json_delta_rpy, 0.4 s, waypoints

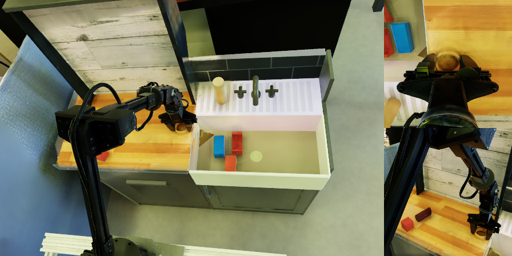R 363 -30 13, 0 0 -100, -5 100 0, 39. Camera 11 -251 700, 44 24 -87, 15 -97 -19

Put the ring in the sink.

{"arm": {"position": {"x": 0.3, "y": -1.5, "z": 23.4}, "rotation": {"roll": 0.2, "pitch": -0.5, "yaw": 0.0}, "grip": 0.00}}
